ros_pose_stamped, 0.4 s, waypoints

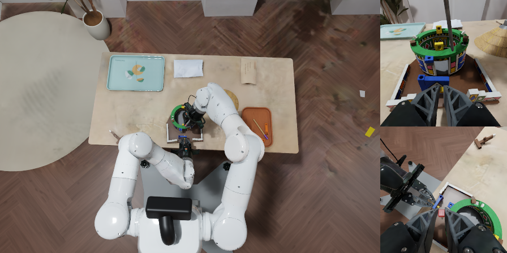R 444 -24 181, -32 42 -85, 82 57 -3, 9. L 388 -12 61, 84 7 -54, 5 -100 -6, 5. Camera 112 -71 1398, 26 2 -97, 5 -100 -1
right_pose: {position: {x: 0.4436, y: -0.0245, z: 0.1813}, orientation: {x: -0.450, y: -0.849, z: -0.115, w: 0.251}}
right_gripper: {position: 0.0093}
left_pose: {position: {x: 0.3882, y: -0.0119, z: 0.0614}, orientation: {x: -0.877, y: -0.006, z: -0.478, w: 0.038}}
left_gripper: {position: 0.0050}

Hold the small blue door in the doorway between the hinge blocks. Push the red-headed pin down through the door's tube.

right_pose: {position: {x: 0.4462, y: -0.0063, z: 0.1830}, orientation: {x: -0.436, y: -0.846, z: -0.137, w: 0.276}}
right_gripper: {position: 0.0000}
left_pose: {position: {x: 0.3984, y: -0.0205, z: 0.0584}, orientation: {x: -0.867, y: -0.040, z: -0.495, w: 0.027}}
left_gripper: {position: 0.0000}
